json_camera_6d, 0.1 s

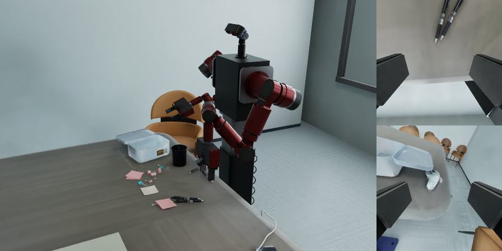R -121 -71 2383, -87 47 -16, -43 -55 71, 78. L 85 213 1597, -1 93 37, -36 -35 87, 78. Camera 890, 0 -94 -34
{"right": {"position": [-0.121, -0.071, 2.383], "rotation": [-0.243, -0.691, -0.681, -0.429, -0.552, 0.714], "gripper": 0.078}, "left": {"position": [0.085, 0.213, 1.597], "rotation": [-0.932, 0.129, -0.337, -0.361, -0.347, 0.866], "gripper": 0.078}}

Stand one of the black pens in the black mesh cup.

{"right": {"position": [-0.121, -0.071, 2.383], "rotation": [-0.243, -0.691, -0.681, -0.429, -0.552, 0.714], "gripper": 0.078}, "left": {"position": [0.079, 0.215, 1.598], "rotation": [-0.939, 0.116, -0.325, -0.345, -0.349, 0.871], "gripper": 0.078}}
